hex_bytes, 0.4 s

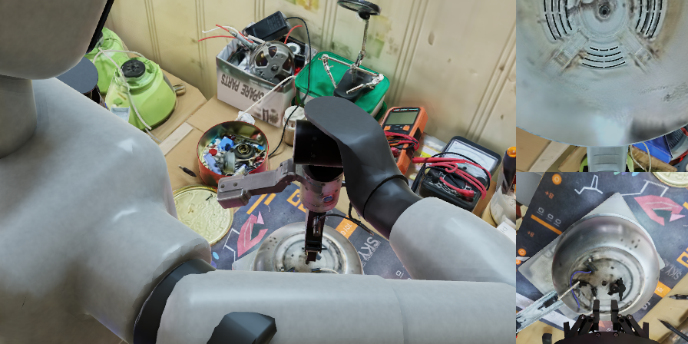R 86 821 474, -1 100 0, 8 0 100, 14. L -299 920 774, 1 94 34, -100 1 0, 41. Camera 996, 0 80 60, 100 0 0

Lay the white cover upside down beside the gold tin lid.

7EC8087E480B7F1812D2A8047FB833800800800FFF
